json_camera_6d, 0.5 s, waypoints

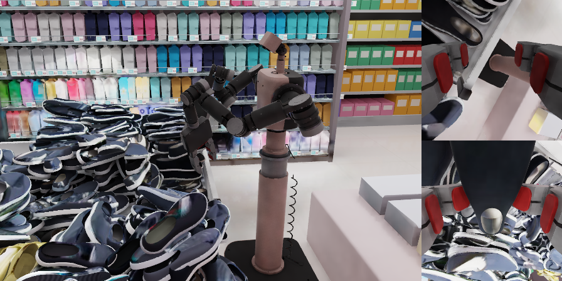R -116 32 1940, -30 95 9, 54 24 -81, 41. L -25 116 1825, 18 70 69, 74 -56 37, 85. Camera 1015, 0 -94 -34
{"right": {"position": [-0.116, 0.032, 1.940], "rotation": [0.787, 0.195, 0.585, 0.539, 0.243, -0.807], "gripper": 0.041}, "left": {"position": [-0.025, 0.116, 1.825], "rotation": [-0.648, -0.444, 0.618, 0.739, -0.561, 0.372], "gripper": 0.085}}

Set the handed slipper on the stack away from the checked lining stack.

{"right": {"position": [-0.133, 0.034, 1.941], "rotation": [0.864, 0.283, 0.418, 0.348, 0.266, -0.899], "gripper": 0.002}, "left": {"position": [-0.030, 0.130, 1.825], "rotation": [-0.728, -0.376, 0.573, 0.658, -0.617, 0.432], "gripper": 0.086}}
